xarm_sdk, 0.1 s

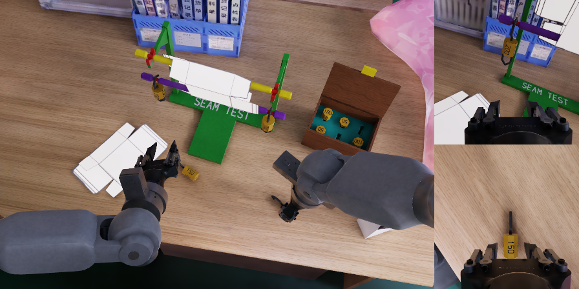R 430 -111 17, 4 7 -100, 87 -50 0, 44. L 489 204 132, 83 9 -55, 24 -95 22, 43. Camera 92 -6 1163, 38 8 -92, 21 -98 0
right.set_servo_cartesian([430.3, -111.2, 17.4, -180.0, -4.9, 60.1])
right.set_gripper_position(364)
left.set_servo_cartesian([489.1, 204.4, 131.6, 158.4, -53.9, 32.1])
left.set_gripper_position(363)

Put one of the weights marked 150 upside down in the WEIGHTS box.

right.set_servo_cartesian([430.3, -111.3, 17.4, -179.9, -4.9, 60.1])
right.set_gripper_position(371)
left.set_servo_cartesian([523.4, 220.3, 136.3, 153.8, -60.6, 35.4])
left.set_gripper_position(369)
